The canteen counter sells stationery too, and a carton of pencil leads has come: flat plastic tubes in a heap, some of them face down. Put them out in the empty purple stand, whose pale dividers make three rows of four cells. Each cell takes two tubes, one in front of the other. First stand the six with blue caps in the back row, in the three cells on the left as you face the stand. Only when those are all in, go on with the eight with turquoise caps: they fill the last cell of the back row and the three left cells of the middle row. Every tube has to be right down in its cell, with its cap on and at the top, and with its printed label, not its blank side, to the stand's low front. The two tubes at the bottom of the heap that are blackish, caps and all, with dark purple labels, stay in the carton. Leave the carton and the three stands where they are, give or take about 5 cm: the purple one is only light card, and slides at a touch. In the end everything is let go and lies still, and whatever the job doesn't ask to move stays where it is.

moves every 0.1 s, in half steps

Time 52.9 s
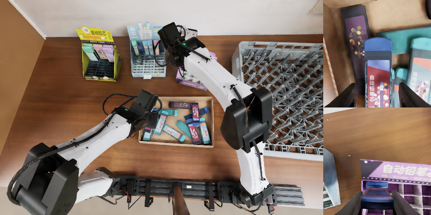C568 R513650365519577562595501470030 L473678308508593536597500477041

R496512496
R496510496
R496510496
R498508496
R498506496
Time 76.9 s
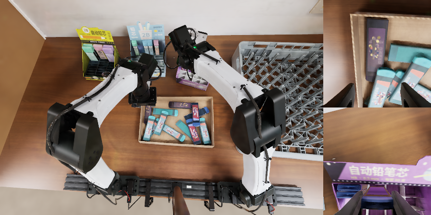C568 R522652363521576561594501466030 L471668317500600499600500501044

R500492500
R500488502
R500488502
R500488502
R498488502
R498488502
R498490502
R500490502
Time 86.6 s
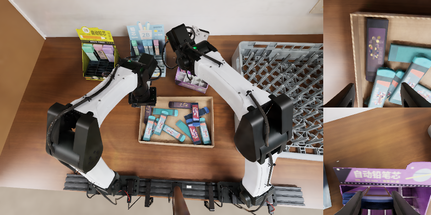C568 R521646360523574563593503462030 L471668317500600499600500501044

R496546504490498499490
R498530502494500501490
R498512500
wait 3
R500508498498500500490
R500514498
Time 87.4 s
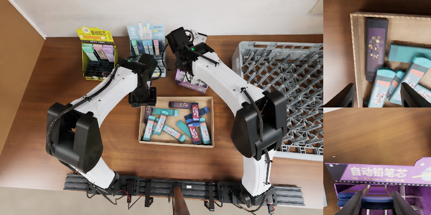C568 R521651360523576561593502463030 L471668317500600499600500501044

R500516498496500498490
R502524498494500497490
R502528498494500497490
R502526498494500497490
R502530496494500497490
R500500500500500500490
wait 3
R500498500
R500496500
R502496498
R504494496
R504496496
R504496496
R504496496
R504496496
R504496496
R504496496
R504496496
R504496496
R504496496
R504496496
R504496496
R504496496
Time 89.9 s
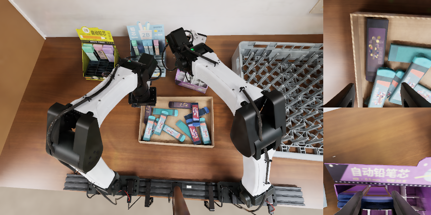C568 R521652360523576561593502463030 L471668317500600499600500501044

R502496496
R500494498
R498490502
R498490502
R498490502
R498490502
R498490502
R498492502
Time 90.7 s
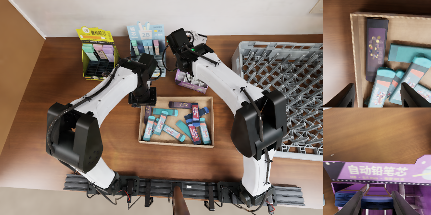C568 R521652360523576560593501463030 L471668317500600499600500501044

R498494502
R498494502
R498496502
R498496502
R500496502
R500496502500502502490
R500496502502504502490
R498502502
R498508502500504502490
R500508504
R500514504498504500490
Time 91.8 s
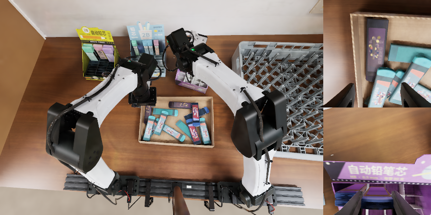C568 R521652360523576560593502462030 L471668317500600499600500501044

R500520504
R498520504
R498526504496502498490
R500532504494502499490
R500532504496502498490
R499534506
R499540506494500497490
R499542508494500497490
R497546512494500497490
R497544510494500497490
R499546510494500497490
R499546510494500497490
R499548508494500497490
R499548506491500495490
R501550506491500495490
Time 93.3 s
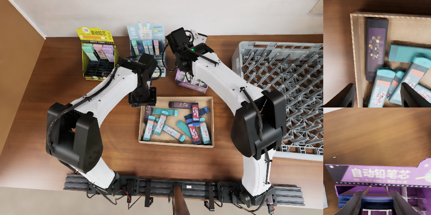C568 R521652361523576561593503462030 L471668317500600499600500501044

R502546504491500495490
R502546500492500497490
R500500500500500500490
R500500500
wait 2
R500494500500500502490
R500488498502500502490
R500480498
R500474498504500504490
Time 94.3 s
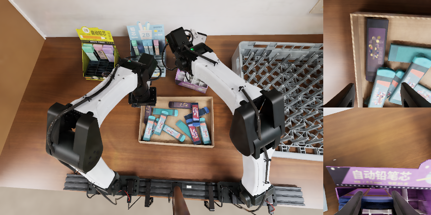C568 R521651362524575562593502462030 L471668317500600499600500501044

R497474494
R493474489504500502490
R493474489
R497474486
R498474482502500500490
R498474482
R499474484
R499472484
R499472484
R499472484
R499472484
R497472488
R497474494
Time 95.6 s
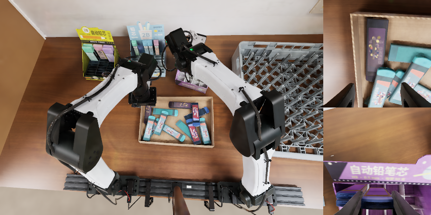C568 R521651360524576561593500463030 L471668317500600499600500501044

R500474496506502503490
R500478498
R502488500
hold
R500506500
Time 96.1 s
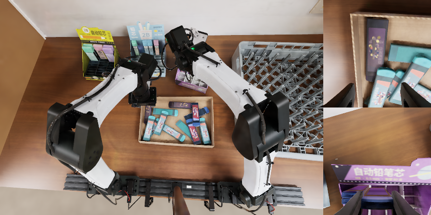C568 R521648359524574563592503462030 L471668317500600499600500501044

R498506500
R500506500
R498504500
R500504500
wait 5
R498508502
R498514502498500498490
R498518502496500498490
R498522502
R498522502
R498522502496500496490
R498522502
R498522502
R498522502
R498522502
R498522502
R498520502
R500512502
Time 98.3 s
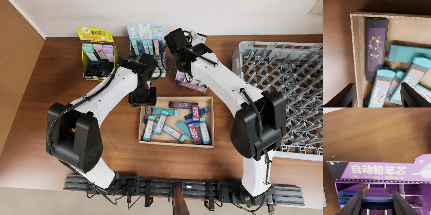C568 R521651359525575561592501462030 L471668317500600499600500501044

hold
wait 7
R500502500498500500490
R498506500
R498512502
R498514504498500500490
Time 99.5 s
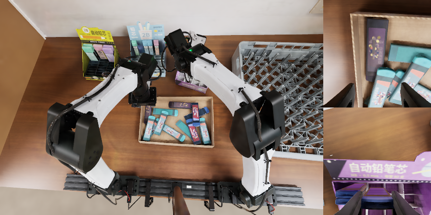C568 R521652359525576560592500462030 L471668317500600499600500501044

R498512502
R498512502
R498512502
R498512502
R498512502
R500500500
R500500500500500500490
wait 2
R500496498
R500490498502500502490
R500490498502502504490
R500492498503504506490
R500490498503504506490
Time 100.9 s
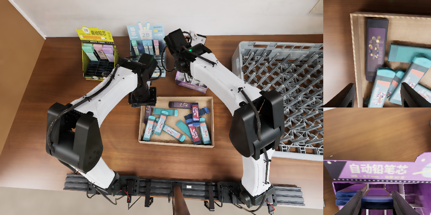C568 R521652359526575560592500461030 L471668317500600499600500501044

R500490498502504504490
R500492498
R500490498
R500490498
R500490498
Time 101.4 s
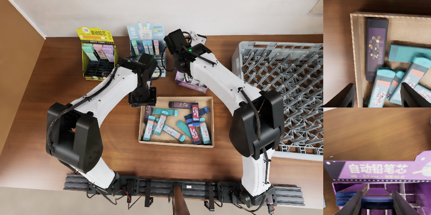C568 R521652359526576560591501460030 L471668317500600499600500501044

R500490500
R500490500
R500490500
R500490500
R500490500
R500490500
R500490500
R500490500
R500490500
R500490500
R500490500
R500490500
R500490500
R500492500
R500492500
R500492500
R500492500
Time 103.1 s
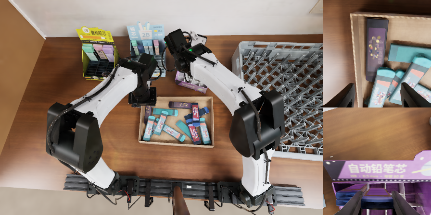C568 R521652359526576560591501459030 L471668317500600499600500501044

R500494500
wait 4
R500500500500500502490
R500500500502502502490
R500506500500502502490
R500514500
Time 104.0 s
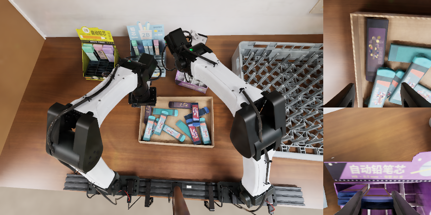C568 R521651359525575561591502459030 L471668317500600499600500501044

R500518500498502500490
R500524500
R500530500494500499490
R500534498494500497490
R500540498492500497490
R500544500492500497490
R500546500491500495490
R504550504489500495490
R507554507490500497490
R507554507490502497490
R505558510492502497490
R503560514492500497490
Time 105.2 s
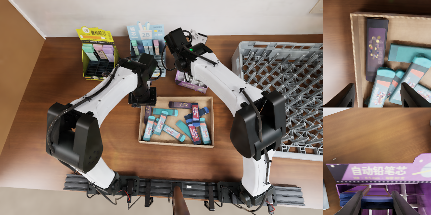C568 R521650360525575562591504459030 L471668317500600499600500501044

R505560512492500497490
R505564508488500495490
R507564505488500495490
R506564503488500495490
R506562503488500495490
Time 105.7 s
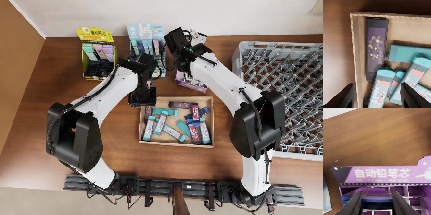C568 R520651361524574563591505459030 L471668317500600499600500501044

R506562503488500495490
R506556503488500495490
R500500500500500500490
R500500500
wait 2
R500498498
R500494498
R500490498502500502490
R500486498
R502486496
R503486494500500500490
R505486489
R507486487498500498490
R507486487
R507486489
R505484489
R505484489
R505484489
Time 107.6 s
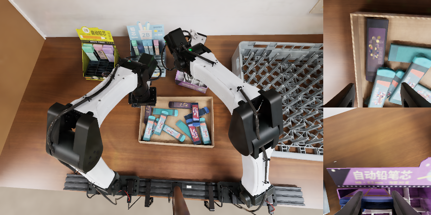C568 R521652361525574562591504459030 L471668317500600499600500501044

R505484489
R503484492
R502484496
R500486498
R498484502
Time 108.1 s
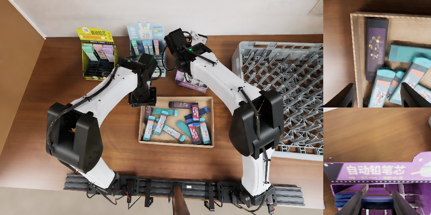C568 R521652360526576560591501459030 L471668317500600499600500501044

R498484502
R500484502
R500486502
R500492502
hold
hold
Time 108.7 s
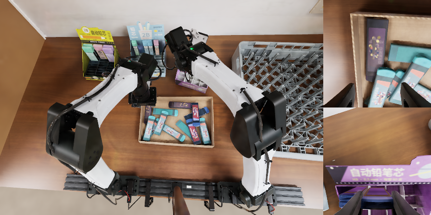C568 R521649360525575562591503459030 L471668317500600499600500501044

R500504500
R500504500
R500504500
R500504500
R500504500
hold
R502504500
hold
R502504500
R500510500
R500516500498502500490
R502518498
R502522498
R502528498494502499490
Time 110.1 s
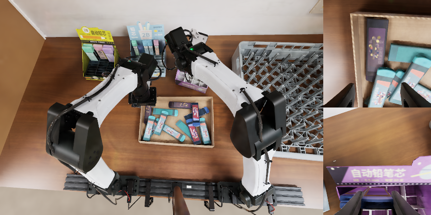C568 R521650360525574562591504459030 L471668317500600499600500501044

R502526498494502499490
R500530500494502499490
R500536500492502497490
R500536498492502497490
R500536500492502497490
R500536500492502497490
R500536500492502497490
R500536500494502499490
R500534500494502499490
R500532500494502499490
R500524500
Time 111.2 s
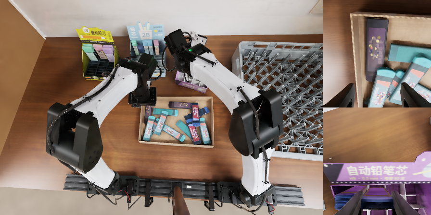C568 R521653360526576560591501458030 L471668317500600499600500501044

R500512500
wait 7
R498496502
hold
R498496502
R498496502
R498496502
hold
hold
hold
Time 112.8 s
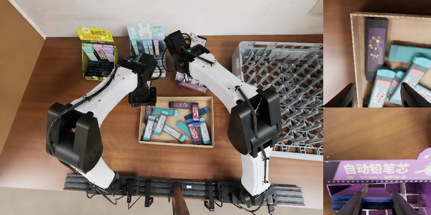C568 R521654360527576559591501458030 L471668317500600499600500501044

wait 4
R500506500
R500510500498500498490
R500514500
R500518500
R500522502
R502524504496500498490
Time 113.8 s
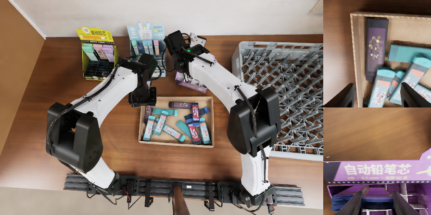C568 R521655360527576559591501458030 L471668317500600499600500501044

R503528506
R503524506
R502514504
R500506504
R500504504
R500504504
R500504504
R500504504
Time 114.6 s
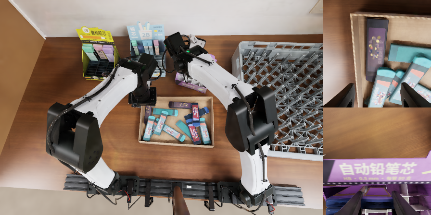C568 R521658361528577558590499457030 L471668317500600499600500501044

R500504502
hold
hold
hold
hold
R500502500500498498515
